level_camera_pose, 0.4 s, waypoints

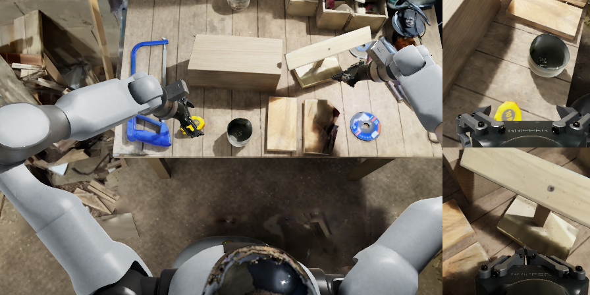R 392 1081 597, -41 85 34, 63 -1 78, 4. L -68 1069 431, 44 89 12, 33 -4 -94, 101. Camera 1169, 0 95 30, 100 0 0
R598770399459585534563499578004 L483767358544589512533496406101

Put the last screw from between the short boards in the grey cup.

R571770384458584534563501578001 L483767358543589512534496406102
